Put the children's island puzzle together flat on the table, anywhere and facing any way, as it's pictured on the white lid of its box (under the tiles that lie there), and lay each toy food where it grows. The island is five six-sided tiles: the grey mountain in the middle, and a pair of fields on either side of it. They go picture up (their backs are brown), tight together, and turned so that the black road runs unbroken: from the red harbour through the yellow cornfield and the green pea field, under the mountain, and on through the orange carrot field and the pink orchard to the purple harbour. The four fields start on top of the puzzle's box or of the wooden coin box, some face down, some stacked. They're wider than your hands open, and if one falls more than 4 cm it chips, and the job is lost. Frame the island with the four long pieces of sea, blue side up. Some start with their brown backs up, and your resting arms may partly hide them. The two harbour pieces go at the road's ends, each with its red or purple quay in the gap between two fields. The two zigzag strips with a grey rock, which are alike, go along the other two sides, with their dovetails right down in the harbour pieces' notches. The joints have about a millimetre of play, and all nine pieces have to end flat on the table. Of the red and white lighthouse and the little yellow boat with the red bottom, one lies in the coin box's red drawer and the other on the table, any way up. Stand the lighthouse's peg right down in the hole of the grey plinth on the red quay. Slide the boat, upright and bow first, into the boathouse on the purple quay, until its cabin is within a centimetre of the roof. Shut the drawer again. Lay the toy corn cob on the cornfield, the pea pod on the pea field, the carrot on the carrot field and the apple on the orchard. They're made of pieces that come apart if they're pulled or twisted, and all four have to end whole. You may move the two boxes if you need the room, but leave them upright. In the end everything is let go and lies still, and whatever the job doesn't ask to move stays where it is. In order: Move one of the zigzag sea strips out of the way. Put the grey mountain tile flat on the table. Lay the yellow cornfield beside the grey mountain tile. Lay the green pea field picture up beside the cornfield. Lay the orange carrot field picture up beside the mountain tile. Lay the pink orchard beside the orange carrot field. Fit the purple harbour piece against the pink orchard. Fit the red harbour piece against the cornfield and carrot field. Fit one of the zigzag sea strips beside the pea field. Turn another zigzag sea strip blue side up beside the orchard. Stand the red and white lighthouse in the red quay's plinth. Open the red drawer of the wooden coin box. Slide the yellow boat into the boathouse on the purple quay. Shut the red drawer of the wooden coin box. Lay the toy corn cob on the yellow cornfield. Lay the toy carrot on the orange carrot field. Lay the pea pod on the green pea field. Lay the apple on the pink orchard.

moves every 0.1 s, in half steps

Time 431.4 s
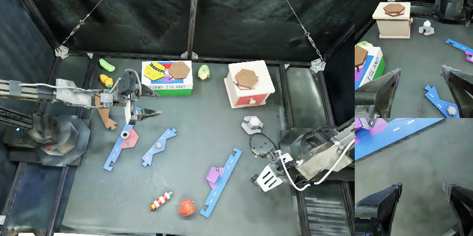C565 R580710288475596512579513561061 L495678343593535512515494401060

L499512490509504514500
L497524480517508525500
L501524472522512531500
L504516470520514531500
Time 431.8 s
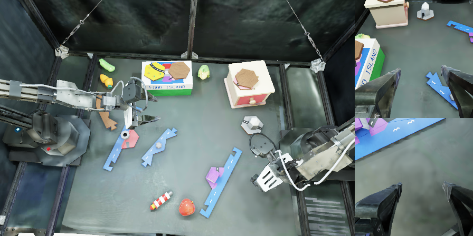C565 R580710288475596512579513561061 L493684340587549511510506401060

L505514472518514531500
L505516474520516533500
L505518474520518535500
L505518474516518535500
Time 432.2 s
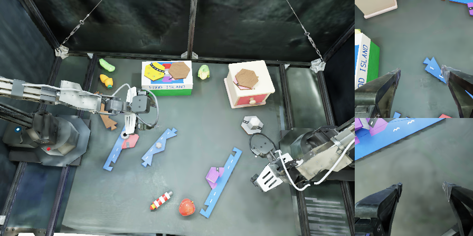C565 R580710288475596512579513561061 L493688335575566510497519402060

L505518474512518533495
L505516474512518533495
L505516472510518534500
L505516472510518536500
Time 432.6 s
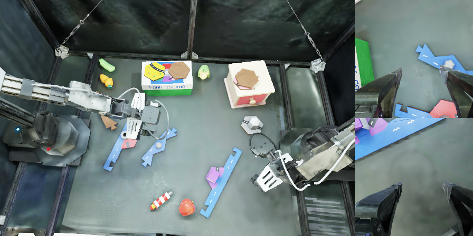C565 R580710288475596512579513561061 L492694331559580508481524405056

L505516474508520536500
L507514474508520536500
L505514474506520534500
L505514474504520534500
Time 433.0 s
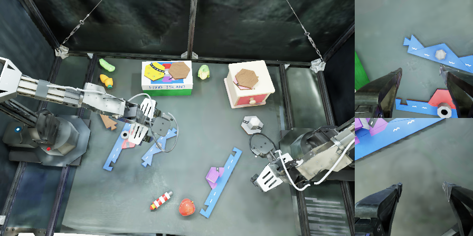C565 R580710288475596512579513561061 L491698327539592506464522409056

L505514474502522534500
L505512474502522534500
L505504482499514522500
L505502484499512520500
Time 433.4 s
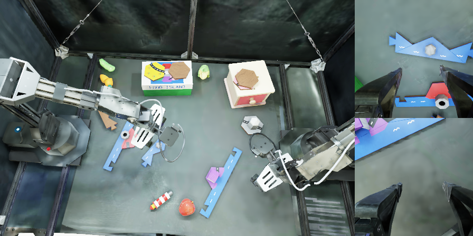C565 R580710288475596512579513561061 L490702324521598504450514415056

L505502486499512518500
L507502484497514518500
L507498486499510512500
L505498488499508510495
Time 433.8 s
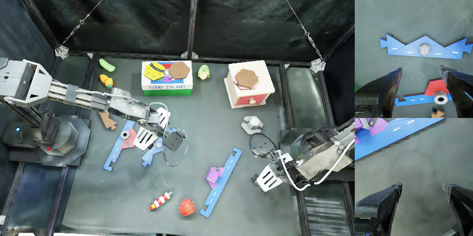C565 R580710288475596512579513561061 L490704322509600502443507418055

L507498486497510512495
L507500484497512516500
L505498486497512514500
L505494490496508508500
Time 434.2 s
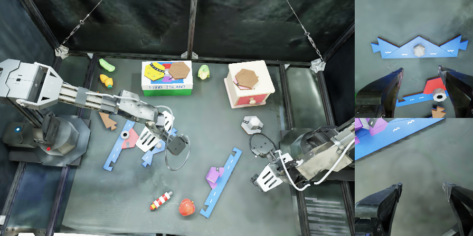C565 R580710288475596512579513561061 L490706320499600500438500422052

L508490494
L510488495
L508488498
L508488498
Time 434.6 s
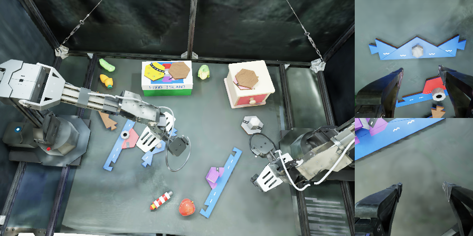C565 R580710288475596512579513561061 L490706319497600500437498422052

L508488498
L506490498
L504492500
L504494500
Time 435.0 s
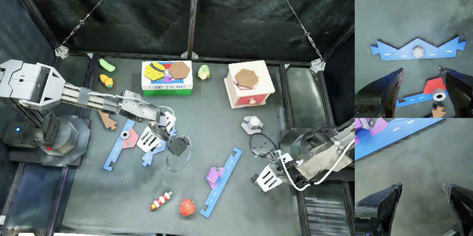C565 R580710288475596512579513561061 L490705319498600499437498422052

L502494500
L502494500
L502494500
L502496500
hold
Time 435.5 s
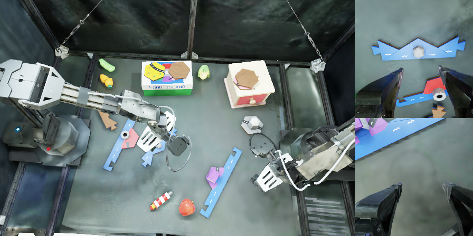C565 R580710288475596512579513561061 L491705319499600499437499422052

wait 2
L502524496
L504542494500498498500
L500548494
L492552496
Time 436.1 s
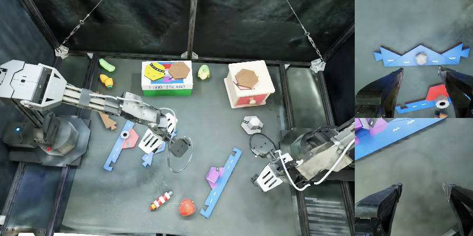C565 R580710288475596512579513561061 L493708319503600499437501422052

L490552499500498506500
L488550499500498506500
L488544499500498506500
L486540499500498506500
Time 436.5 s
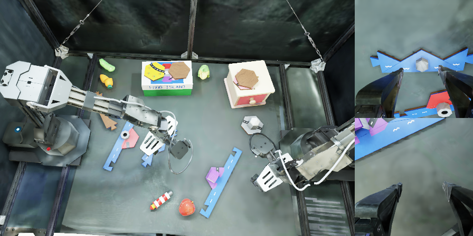C565 R580710288475596512579513561061 L493713318503600499437501422052

L486538499500500506500
L486534501500498506500
L486534501500498508500
L486534499500500508500
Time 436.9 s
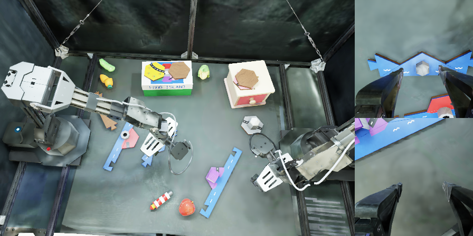C565 R580710288475596512579513561061 L493716319503600499437501422052

L486530499500500506500
L486524499500500506500
L484520501500498506500
L484520501500498508500
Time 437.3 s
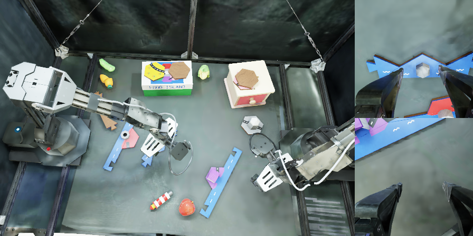C565 R580710288475596512579513561061 L493717319503600499437501422052

L484520499500500508500
L486518499500500506500
L488514501
L492508500
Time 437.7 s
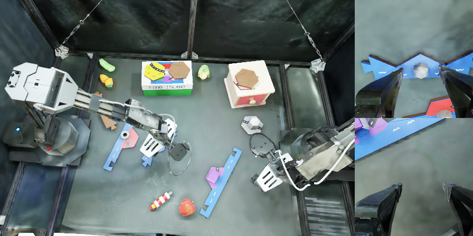C565 R580710288475596512579513561061 L492719319501600499437500422052

L496504500
hold
hold
hold
L500500498500500500460
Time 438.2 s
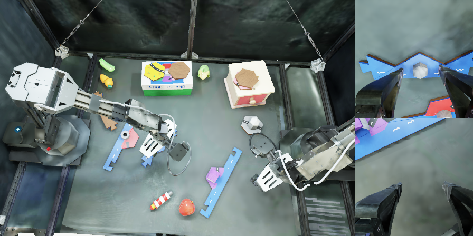C565 R580710288475596512579513561061 L492719319500600499437500422045

L502500498500500500460
L502500498500500500462
L500500500500500500479
L500500500500500500479
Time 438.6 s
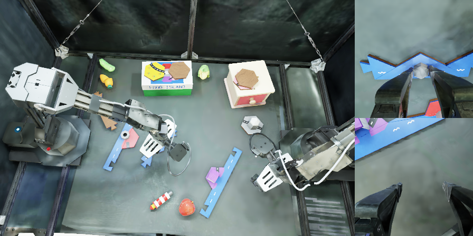C565 R580710288475596512579513561061 L492719318500600499437499422022

L502500500500500500479
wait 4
L500478496
L500458494
L500458466500510498490
L503460438500520496490
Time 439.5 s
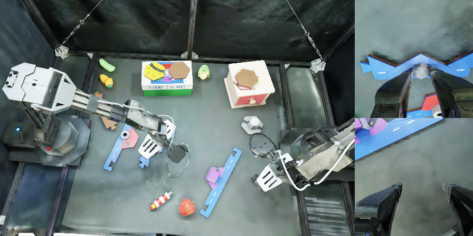C565 R580710288475596512579513561061 L490716315497600500435498424022

L505470444498518494490
L503476440498520494490
L501480436500522494490
L500480430500524494490
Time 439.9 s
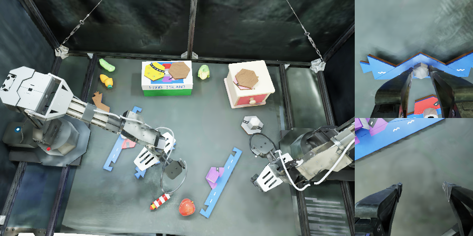C565 R580710288475596512579513561061 L488715304497600500426497432022

L490482422498528494490
L480484427498526494490
L479484435498524494490
L461486440500526494490
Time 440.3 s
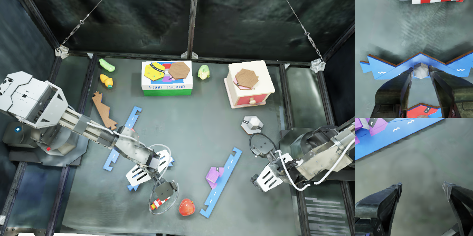C565 R580710288475596512579513561061 L485715291498600500417498444022

L449486447500528496490
L445486453498526496490
L440488459498526496490
L434490463498526496490
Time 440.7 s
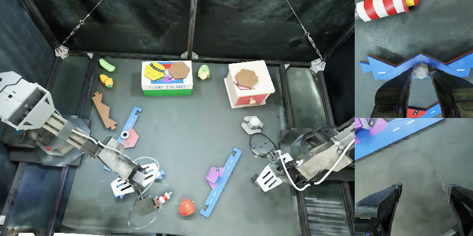C565 R580710288475596512579513561061 L474714282498600500409498458022

L436490465498526496490
L432492470500526498490
L430492470500526498490
L432492472498524498490
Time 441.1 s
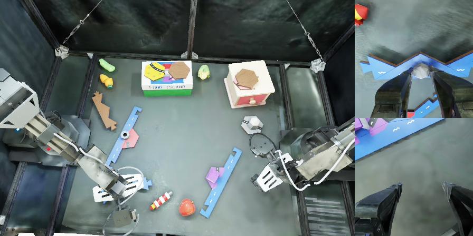C565 R580710288475596512579513561061 L462714276498600500404498472022

L437494475498524498490
L445496481498522498490
L455498482498520498490
L463500488498516498490
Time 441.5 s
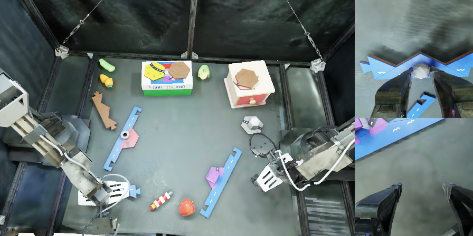C565 R580710288475596512579513561061 L453714272498600500401498484022

L476498491498510498490
L486506497
L492510498
L496514500
